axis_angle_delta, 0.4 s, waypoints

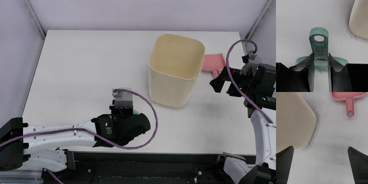R 308 -310 203, 82 22 -53, 6 -95 -30, 96. L 212 82 175, 93 1 -36, 0 -100 -2, 24. Camera -173 12 956, 50 2 -87, 2 -100 -1

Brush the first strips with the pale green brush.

right position: 1.1 -0.3 -0.7; rotation: -1.00 -0.07 0.06 1.1
left position: 0.1 -0.1 -0.7; rotation: 0.33 0.93 -0.15 3.9; gripper: 0.0
